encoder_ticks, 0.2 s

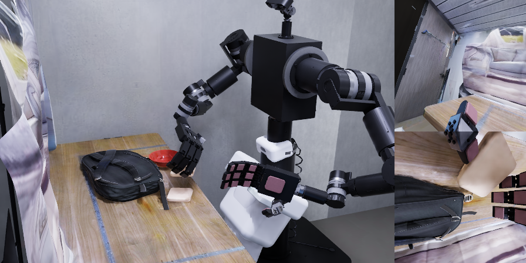R joints 145 -84 -143 -72 -73 -38 81, 496 19 113, -28 53 -80, 80 59 11, 74, tips -32 88 163, 3 175 198, -15 190 167, -14 210 139. L joints 81 38 157 107 111 -52 126, 357 487 151, 79 1 -61, -61 -1 -79, 122, tips -34 -91 164, 69 -223 214, 64 -250 188, 62 -267 155. Camera 1022 1682 915, -32 -88 -34, -94 34 0
3695,1088,417,1225,1215,1614,2975,74,-32,88,163,3,175,198,-15,190,167,-14,210,139,2967,2480,3838,3260,3313,1458,3487,122,-34,-91,164,69,-223,214,64,-250,188,62,-267,155

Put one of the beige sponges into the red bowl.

3603,1157,440,1045,950,1704,3207,73,-32,88,163,3,175,198,-15,190,167,-14,210,139,2967,2480,3838,3260,3313,1458,3487,122,-34,-91,164,69,-223,214,64,-250,188,61,-267,155
